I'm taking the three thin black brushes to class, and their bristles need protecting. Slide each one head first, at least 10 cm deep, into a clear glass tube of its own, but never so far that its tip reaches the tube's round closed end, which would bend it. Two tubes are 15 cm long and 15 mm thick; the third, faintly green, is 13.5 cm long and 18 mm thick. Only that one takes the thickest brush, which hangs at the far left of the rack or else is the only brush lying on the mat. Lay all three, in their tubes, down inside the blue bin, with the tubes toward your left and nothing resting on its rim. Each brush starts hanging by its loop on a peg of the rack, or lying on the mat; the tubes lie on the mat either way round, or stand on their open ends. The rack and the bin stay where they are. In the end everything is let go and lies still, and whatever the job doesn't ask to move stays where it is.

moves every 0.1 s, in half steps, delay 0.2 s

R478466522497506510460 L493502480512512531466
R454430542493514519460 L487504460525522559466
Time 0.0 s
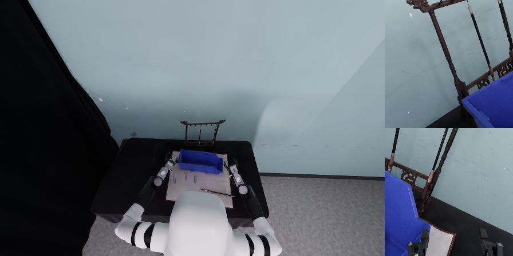C549 R582779416479508598591465522071e607754277 L469779426538509592584537462071e413751295

R434398556496516526460 L480508448528526570476
R436398557496516526476 L483510446528526570494
R437400555495514525488 L482508448528526570500
R437400555495514525500 L484510449526526569500
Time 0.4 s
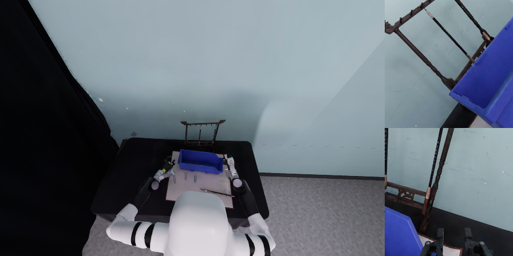C549 R573765425490513599597481513021e600756284 L466779418548512587549578462037e404743293

R438398556496516526500 L481508449528526570500
R437398555496516526500 L482508448528526570500
R461434535498508515500 L482508448526526569500
R483470513 L485508447528528570500
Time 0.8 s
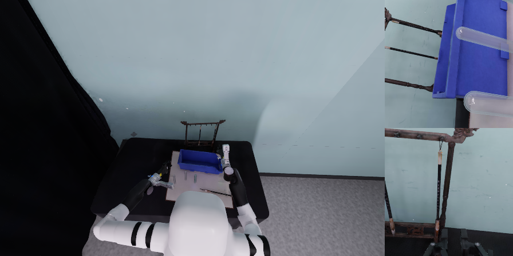C549 R561748436499518598600498501018e588757296 L463781407556521580496597477037e394732291

R503500502 L487506448535532563500
L489506444539538556500
L489512444539540556500
L492510447539540556500
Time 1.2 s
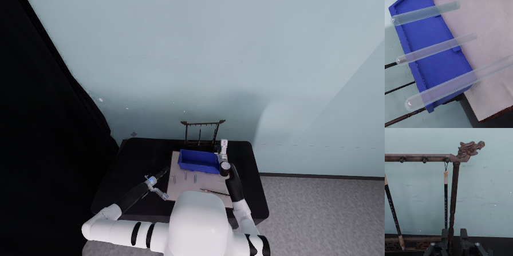C549 R559744437499517598600500501018e583757300 L461781398561529574454588504037e388721290

L501506447540540554500
L506504448540540554500
L516502449540540554500
L523502453541540552500
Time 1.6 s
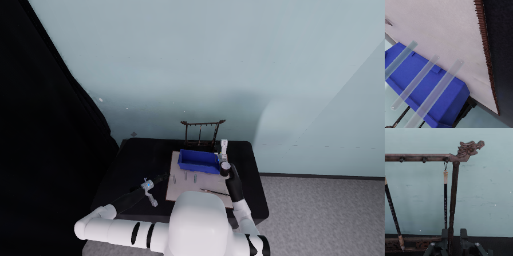C549 R559744437499517598600500501018e583756301 L461783386569536563429550550037e385712290

Re511496502 L530498457540540550500
Re511496502 L532496458537538550500
L521494477521520527500
L509494493504504505500
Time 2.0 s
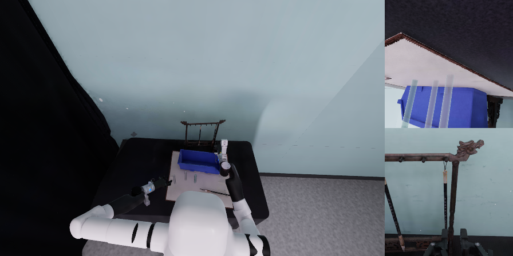C549 R559744437499518598600500500018e584756301 L466784376570547554438503578037e384706290

hold
hold
hold
hold
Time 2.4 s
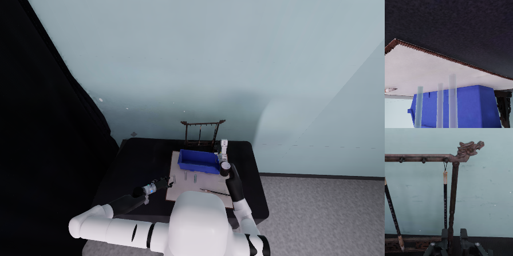C549 R559744437499517598600500501018e584756301 L467783375570547553439500579037e383705290

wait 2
R491492539500512500500 L518510517
R481486575501524498500 L535520535
R461482593500526500500 L540510535
R460486595500526500500 L530502525
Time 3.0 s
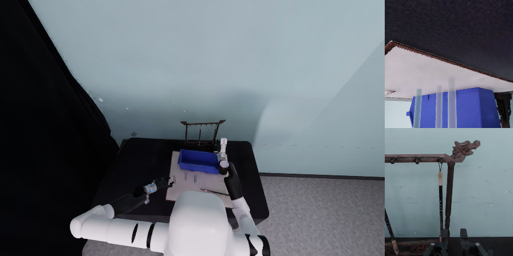C549 R560744442507518598600499493018e581754305 L469785377570548553439500579037e384707290

R471490557502514501500e466448561 L517500515
R483492518e508474526 L510500511
R503496502 L504500505502500501463
L502498504502502501463
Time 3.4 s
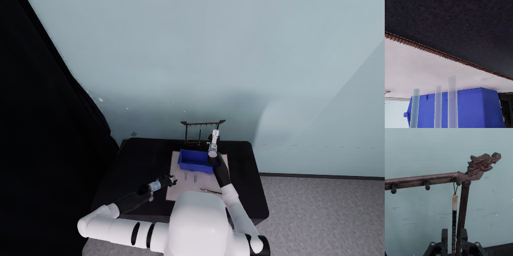C549 R553742456520517596598501480018e568745319 L474786381570547553439500579037e386715292

L502498501500502500476
L502500501501500498486
L502500501501500498486
L500500500500500500486
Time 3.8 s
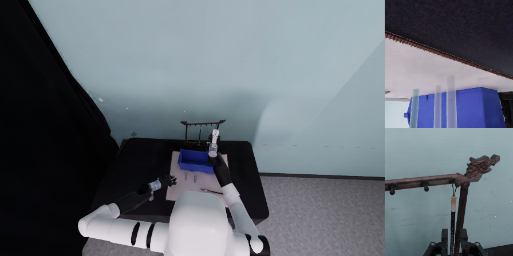C549 R554742456520517596598500480018e570744320 L475786382570547553440500580015e386715292

L500466500
L500430500
L492418521491490480490
Re518490509 L486428538477480461490
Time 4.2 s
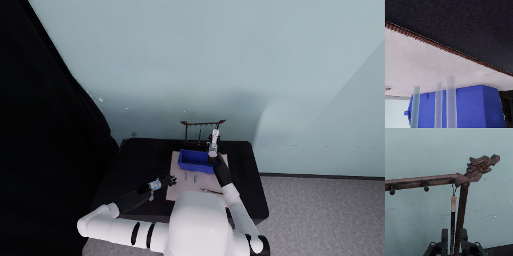C549 R554742456520517596598500480018e570744320 L475780381570547553439501580015e386713292

Re523488509 L480438549473478456490
R503496502 L477438549472478458490
L479442555473476456490
L480448558475476457490
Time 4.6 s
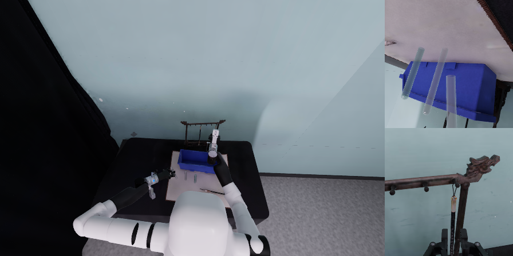C549 R554742456520517597598499480018e572743321 L472768388575537555434532568015e385710292

L482460566473476456490
Re521488508 L483466571473476456490
Re523486509 L483478576474476454490
R504496500 L483488579474476454490
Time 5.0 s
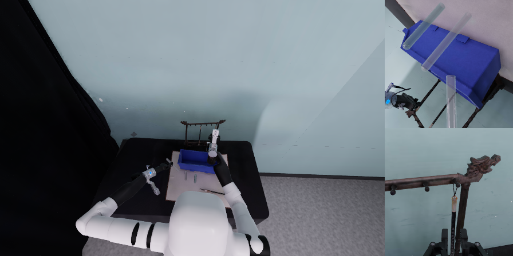C549 R553742456520518596598501480018e573743321 L468758402574524563442569543015e387715294

L485498580472476453490
L488500579472478453490
L486504578472476453490
L485504580471476455490
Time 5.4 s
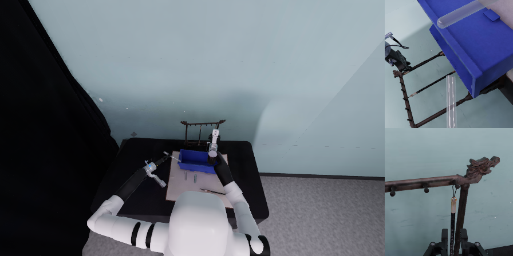C549 R554742456520517597598500480018e575742322 L465757418569514571464592517015e394727300

Re516488508 L488506579473478456490
Re518486509 L488504579475478457490
R502494501 L493502547485486475490
L498498515498496492490
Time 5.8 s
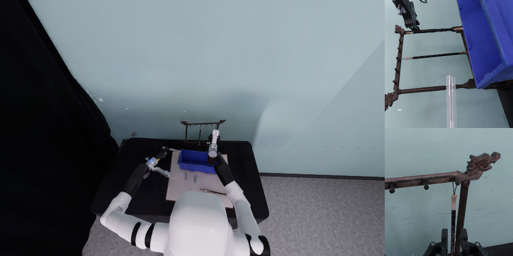C549 R554742456520517596598500480018e576741322 L462759432561509579491600495015e401735305

L498498503
hold
hold
hold
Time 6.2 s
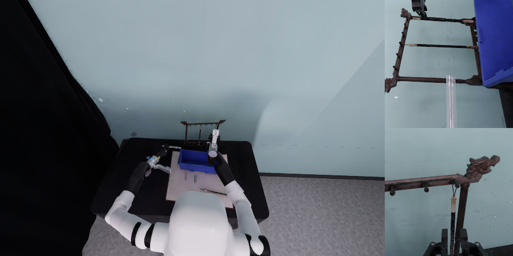C549 R554742456520517596598500480018e577740323 L462759435559507581499600492015e404737307

hold
hold
hold
R503506525
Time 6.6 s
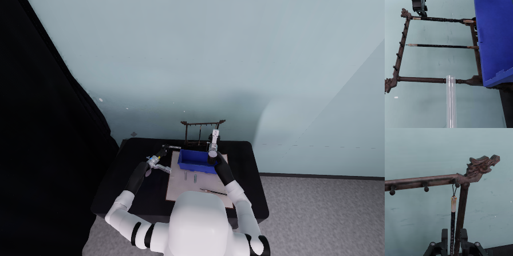C549 R554742456520517596598500480018e577740323 L462759435559507581499600492015e404737308

R510510550
R510508546
R507504532
R502502520
R500502512
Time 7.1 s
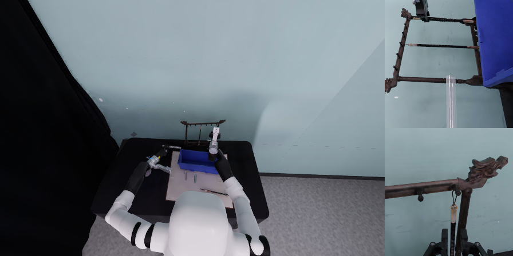C549 R556743464520517596598500480018e574735327 L462759435559507581499600492015e404737308

R500500504498500499483e505488508
R497502501498500499483e507490504
R502498501501500498491
R500500500500500500495
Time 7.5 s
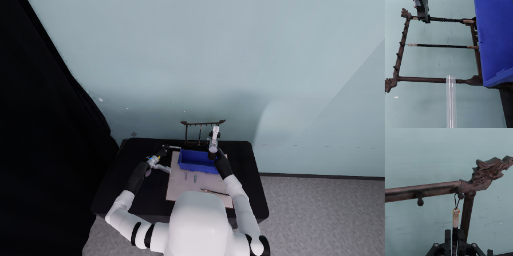C549 R556744466520518596598500480008e573733329 L462759435559507581499600492015e404737308

R502502501500500500495
R500502500500500500495
R500496500
R500488500
R499488497
R500492496
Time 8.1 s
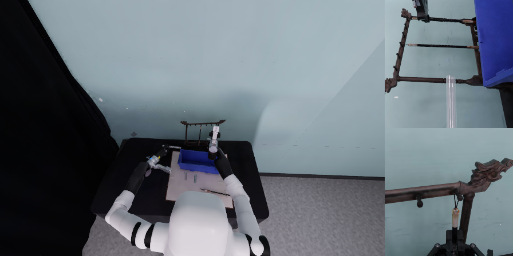C549 R556743466520517596598499480006e574732329 L462759435559507581499600492015e404737308

R502498489
R502504480
R503504464e536518482
R504506451e546524474
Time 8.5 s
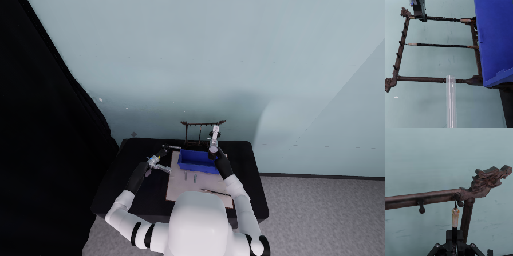C549 R556741464520517596598499480006e576734328 L462759435559507581499600492015e404737308

R501504468
R498508487
R499506497
R501504498
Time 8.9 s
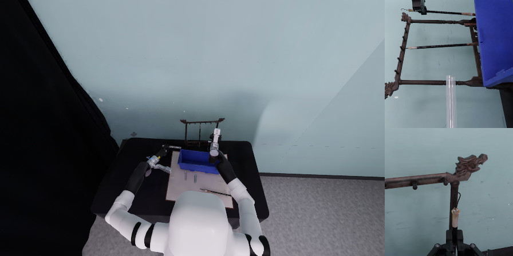C549 R556741458520517596598500479006e581736325 L462759435559507581499600492015e404737308

R498504499
R498504499
hold
hold
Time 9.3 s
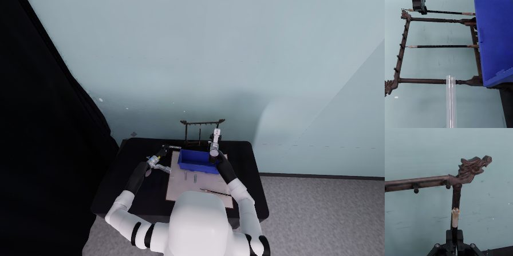C549 R556742458520517596598500480006e581737325 L462759435559507581499600492015e404737308

hold
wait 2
R495490481504498528495
R491480460509496555495
R495478450512498565495
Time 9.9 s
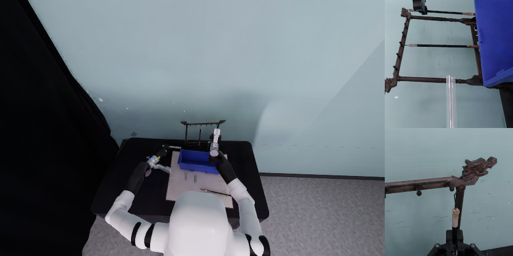C549 R556742457519518597598503480006e582738324 L462759436559507581499600492015e404737308

R494484448512498565495
R492498447512496565495
R494512448512496565495
R498530450509498566495
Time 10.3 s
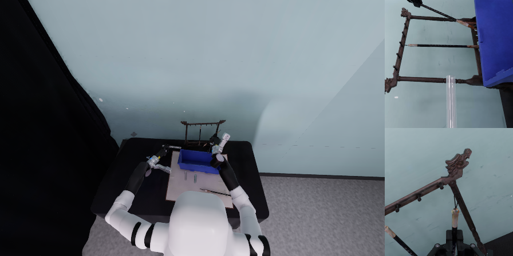C549 R552737446507515599583553486006e583748313 L462759436559507581499600492015e404737308

R496536451509498566495
R497540454501502561495
R498544457491504558495
R496540460474510552495
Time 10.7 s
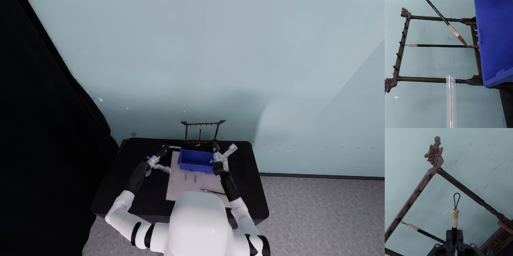C549 R551743438499511599555583491006e581756302 L462759436559507581499600492015e404737308

R499544460457514544495e483502501
R492530463454514542495e492492521 L516500493
R494526466454512538495 L533500487
R493522468455514541495 L545502480
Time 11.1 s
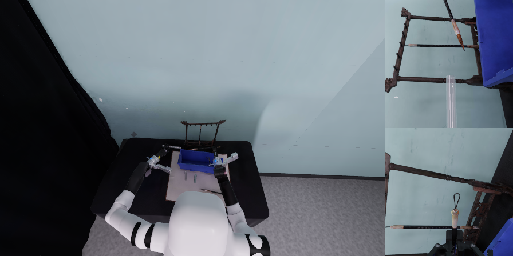C549 R550756427499540592517591461006e574759298 L462758436558507581499600492015e404738307

R496524467455516541495 L545504480
R496508484476508525495e512484526 L529506487
R502494501496502507495e525490513 L514506492
R511496504 L502504497
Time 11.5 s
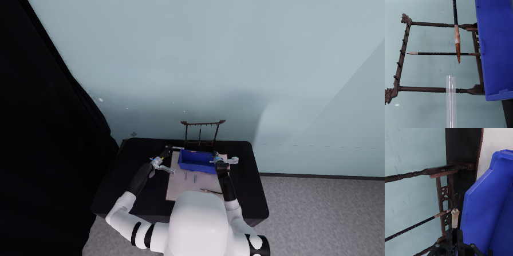C549 R547761421492564577491576436006e571757303 L470758433559507581499600492015e405739306

R502496504 L502504497
R501496503 L502504497
R501496503 L502504497
hold
hold
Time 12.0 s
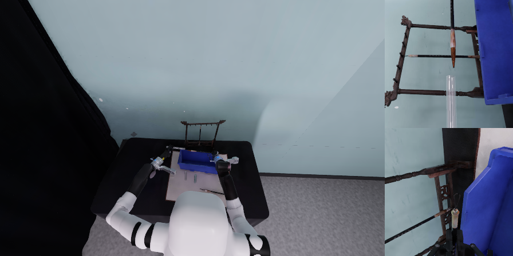C549 R548761421493564577492576436006e573757304 L470758432559507581499600492015e405739306

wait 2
L499502495
L498504487500498500490
L503502490
L509498496
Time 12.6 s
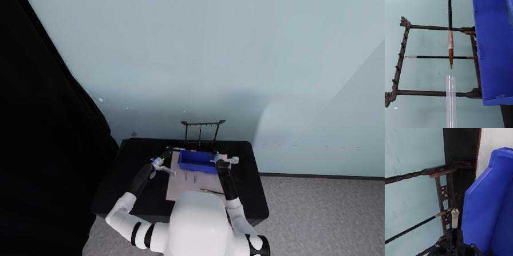C549 R549760421493563577492577436006e573756304 L470759431558508581499600492015e405739306

L530496497
L550498495
L569498490
L575496491
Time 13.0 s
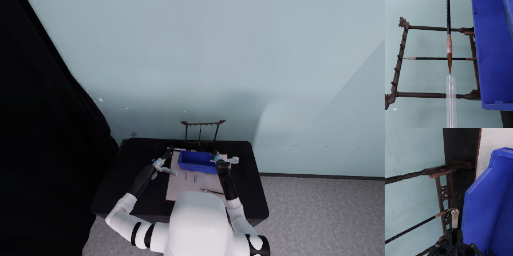C549 R549760421493563577492577436006e573756304 L475760430558508581499600491015e406740305

L583494489
L586494489
L584496488
L581496490
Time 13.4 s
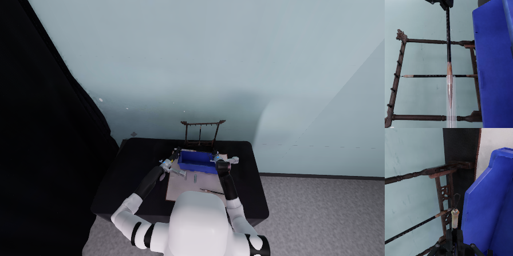C549 R549760421493564577492577436006e573756304 L489760428557508582498600492015e411744307

L561496492
L544496493
L523496497
L510496499
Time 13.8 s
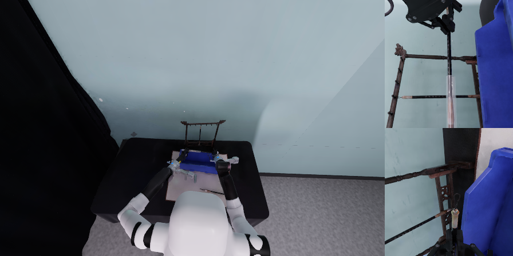C549 R549760421493564577492577436006e573756304 L501760427558508581499600492015e416747309

L504496500
L503496499
L503498499
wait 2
L502498501500500500522
L502498501500500500522
L500500500500500500519
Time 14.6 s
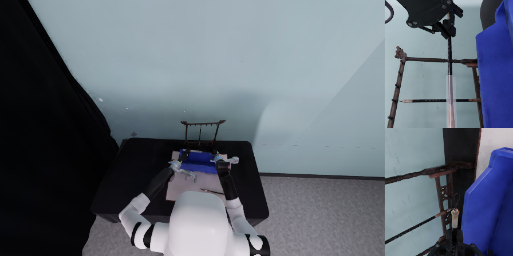C549 R549760421493564577492577436006e573756304 L502759427558507581499600492016e417748310

L500500500500500500505
hold
hold
hold
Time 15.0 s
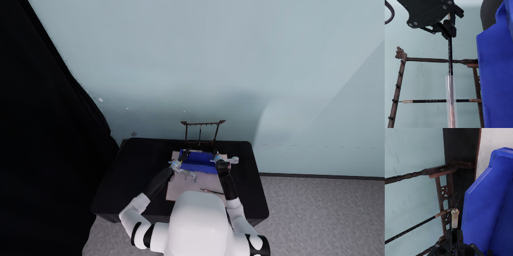C549 R549760421493563577492577436006e573756304 L503759427558507581499600492036e417747309

L485500467
L467498434
R502552515485502505495e523484521 L460506430511508521500
R503602530469504512495e522472541 L464512439525518540500
R513626517456506507495 L466514444528522547500
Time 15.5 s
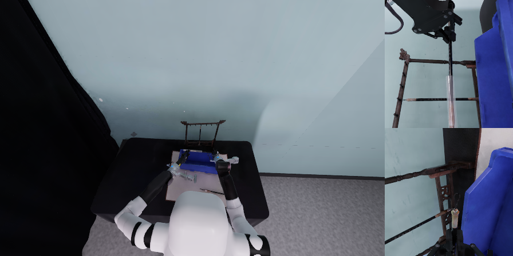C549 R547764422491566575489574434006e574755306 L498758417560507580494600496036e410744304

R504622498452504506495 L466516444528524547500
R496612488454502507495 L467512446528524547500
R497604489459500506495e502458548 L465514446528522547500
R497584493474500505495e511466537 L468516444526522546500
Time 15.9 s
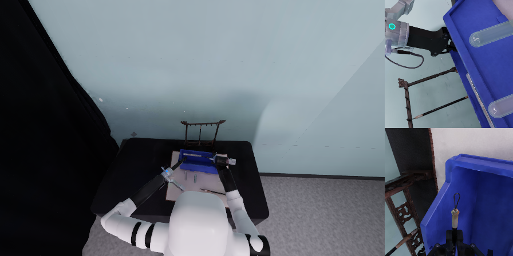C549 R548786423489584554484552416006e574750313 L493760407568511572465592518036e399735300

R511566497485500498495 L470522445526522546500
R508546498492500498495 L476526446528524547500
R501532498 L477532449528522547500
R498516499500500500514 L486540454526522546500
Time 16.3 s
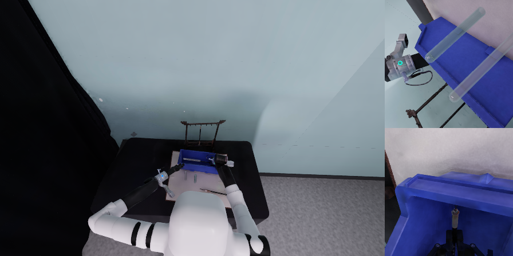C549 R548802422487591539483536408006e574745319 L487764396574521564443569543036e391724297

R499508497500500500514e521494503 L492548458526522546500
R499506497500500500511e525492505 L501554468527522544500
R513502501 L507554476527522544500
R504500500 L512556479527522544500
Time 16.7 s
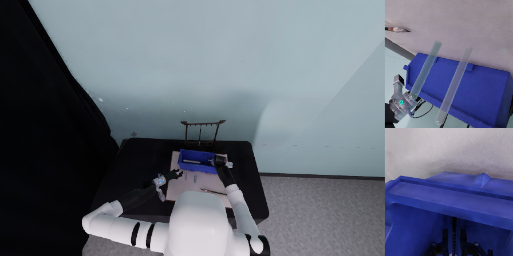C549 R546805422485591538482536408017e575744320 L485773387574535557433535566036e388718296

L514554480527522544500
L510530487513514524500
L506506494502504504500
hold
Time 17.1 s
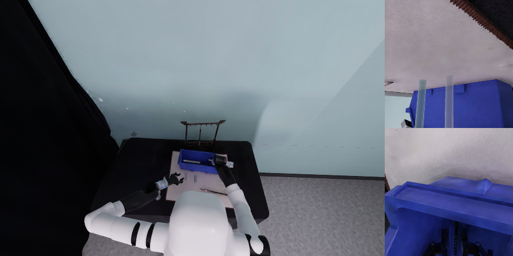C549 R547805422487591539483536408018e576744320 L487784382570547553440500580036e389720297

hold
hold
hold
R503458502503500499500 L523506521
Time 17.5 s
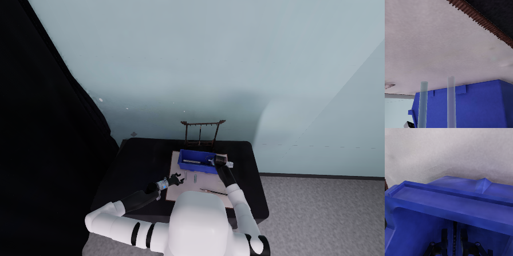C549 R547805422487591538483536408018e577744320 L487784382570547553440500580036e390722298

R503414502508500498500 L548512540
R504392512524500496500 L547504538
R505392515536500494500 L531500526
R506392510544498493500e553514466 L515502514
R506386510549496492500e556512466 L509502508
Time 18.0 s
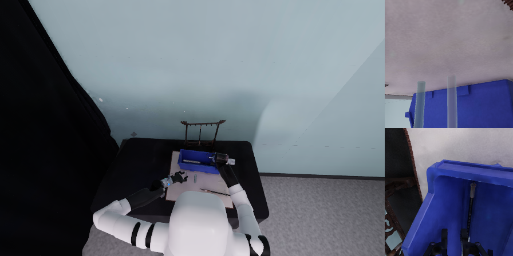C549 R548785424489585552483550415018e583744317 L495786388570547553440500580036e394727302

R495416516540482472500 L504502505500500500464
R479450520528470456500 L501500503500500500464
R470458526525464450500 L500464500500500500476
R474452531526466448500 L500430500500500500486
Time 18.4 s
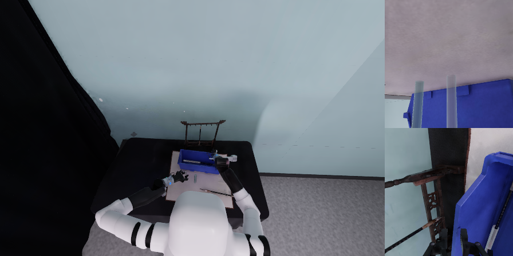C549 R548769427494570572499572430018e590745314 L496786389570547553439500580019e395728303

R474454531526468448500 L472420516491490480486
R473454530526466448500 L443434522479480462486
R475460534525466450500 L423450524474476459490
R476462537525468450500 L423452524471476459490
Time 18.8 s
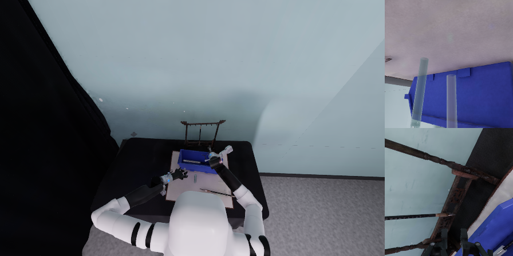C549 R541759434498554584547575453018e592739319 L492773391574541554436517575014e392722300

R476466539526468448500 L423454531472476458490
R475466541526468448500 L424454534472476458490
R477470542526468448500 L427464545472476458490
R476470544526468448500 L429470553474476459490
